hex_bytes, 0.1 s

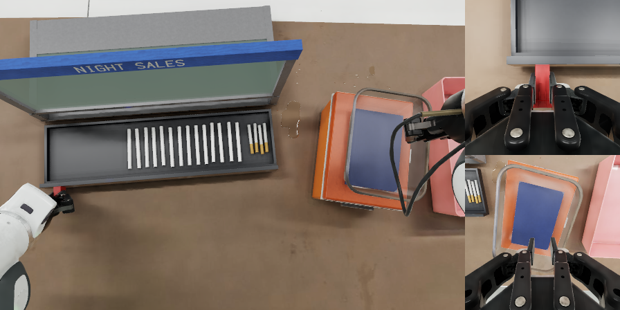R 330 583 123, 0 100 0, 100 0 7, 26. L -384 826 28, -2 94 35, 100 0 8, 18. Camera 877, 2 99 15, 100 -2 0

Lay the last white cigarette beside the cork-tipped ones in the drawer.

800800800800800800B208997FC83D80680C804FFF
